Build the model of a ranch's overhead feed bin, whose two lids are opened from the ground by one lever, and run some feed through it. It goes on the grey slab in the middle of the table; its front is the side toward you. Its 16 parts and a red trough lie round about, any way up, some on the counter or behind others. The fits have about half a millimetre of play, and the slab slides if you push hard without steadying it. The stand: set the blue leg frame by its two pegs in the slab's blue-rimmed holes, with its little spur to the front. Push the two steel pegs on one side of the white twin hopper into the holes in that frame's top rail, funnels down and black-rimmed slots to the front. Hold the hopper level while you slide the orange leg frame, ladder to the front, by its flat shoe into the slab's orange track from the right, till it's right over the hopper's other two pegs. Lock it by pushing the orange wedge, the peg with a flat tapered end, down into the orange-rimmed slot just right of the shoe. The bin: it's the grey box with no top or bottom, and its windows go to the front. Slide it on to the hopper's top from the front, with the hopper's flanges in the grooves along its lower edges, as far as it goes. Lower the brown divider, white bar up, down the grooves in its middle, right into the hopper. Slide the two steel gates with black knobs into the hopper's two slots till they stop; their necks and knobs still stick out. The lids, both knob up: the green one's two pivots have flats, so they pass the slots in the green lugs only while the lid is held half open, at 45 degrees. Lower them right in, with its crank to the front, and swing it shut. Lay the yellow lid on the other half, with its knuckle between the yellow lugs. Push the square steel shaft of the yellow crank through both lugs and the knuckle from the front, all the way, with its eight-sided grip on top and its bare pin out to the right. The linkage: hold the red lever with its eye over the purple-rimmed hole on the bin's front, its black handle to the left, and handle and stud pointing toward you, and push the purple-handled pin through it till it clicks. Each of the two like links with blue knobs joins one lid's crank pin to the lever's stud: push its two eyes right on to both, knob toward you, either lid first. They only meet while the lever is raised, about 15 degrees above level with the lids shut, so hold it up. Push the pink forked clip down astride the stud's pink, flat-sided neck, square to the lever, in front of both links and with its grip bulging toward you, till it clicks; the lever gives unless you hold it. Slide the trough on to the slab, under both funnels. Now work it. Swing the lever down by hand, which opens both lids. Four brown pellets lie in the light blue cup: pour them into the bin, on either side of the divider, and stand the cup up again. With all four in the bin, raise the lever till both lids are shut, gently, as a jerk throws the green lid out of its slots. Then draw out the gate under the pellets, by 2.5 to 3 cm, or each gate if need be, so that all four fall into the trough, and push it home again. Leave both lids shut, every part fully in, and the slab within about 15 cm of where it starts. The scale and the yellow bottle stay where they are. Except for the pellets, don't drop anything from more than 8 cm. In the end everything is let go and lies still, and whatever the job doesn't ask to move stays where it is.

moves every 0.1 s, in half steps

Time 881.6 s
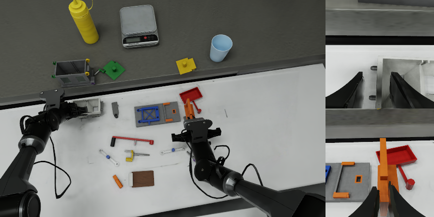C568 R524679313486551585599500516008 L413688326492582557599499514026

L500500500500500500473
L500500500500500500473
L500500500500500500488
L500500500500500500495
L500500500500500500495
L500500500500500500495
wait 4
L500490500
L500480500
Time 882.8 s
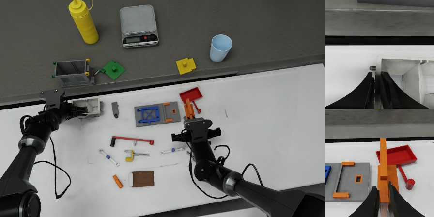C568 R524679313486551585599500516008 L413688326492582557599500514006

L502466498
L507456495
L536440488
L564432482
L589426478
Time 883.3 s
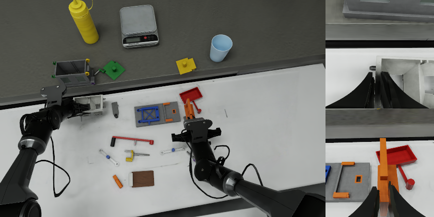C568 R524679313486551585599500516008 L420679325493581558599499513006

L600428469
L592442468496498499495
L580450468
L565458472
L566460480
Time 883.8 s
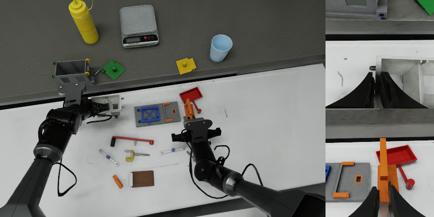C568 R524679313486551585599500516008 L439669321494582557599499513006

L569462485
L567466486
L569470489500496502495
L570472493
L570472495502496502495
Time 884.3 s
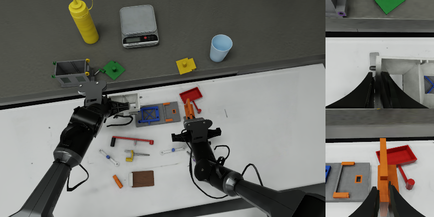C568 R524679313486551585599500516008 L456662320495582558599497513006

L570480495
L570488495499496504495
L569492497499496506495
L567504497499494506495
L565516496497494508495
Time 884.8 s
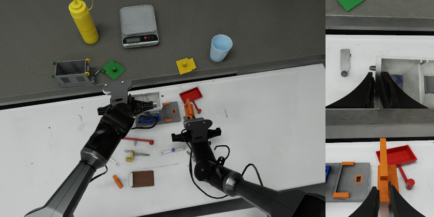C568 R524679313486551585599500516008 L474660319496581558599495513006

L547518497497494508495
L536534504496496510495
L526544512498496510495
L514540512500496510495
L504540515501496508495
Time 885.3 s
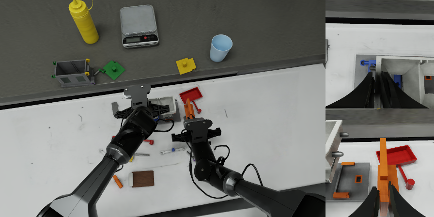C568 R524679313486551585599500516008 L484669320494583555599497514006

L495532517503496507495
L491526519505498507495
L490516515505498507495
L486512512505498509495
L480512509503498509495
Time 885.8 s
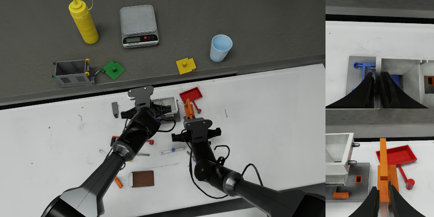C568 R524679313486551585599500516008 L486676323494583556599496515006

L480512509503498509495
L479508507501498508495
L475510506501498508495
L471510505501498508495
L471510505503498509495
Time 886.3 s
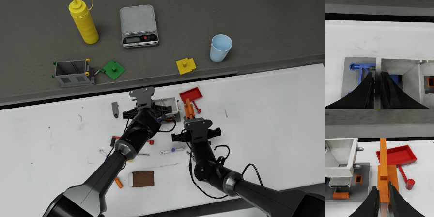C568 R524679313486551585599500516008 L487679323495582556599496514006

L469508503500496510495
L469504503500496510495
L471498501501496508495
L471496501501496508495
L471494501501496508495
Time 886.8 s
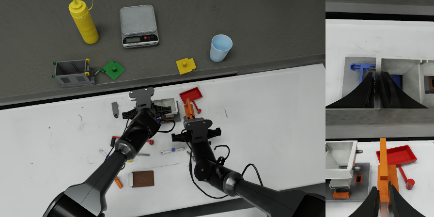C568 R524679313486551585599500516008 L486680324495582556599496515006

L473494502501496508495
L478496500501498508495
L482496497501498506495
L488496496
L494494497
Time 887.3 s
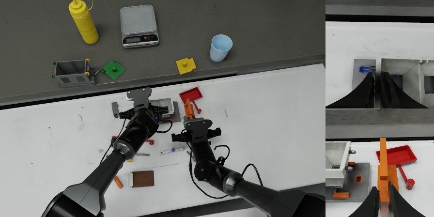C568 R524679313486551585599500516008 L483680324491582557599500516006

L498494500
hold
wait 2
L498498498
L497498495
L493498495
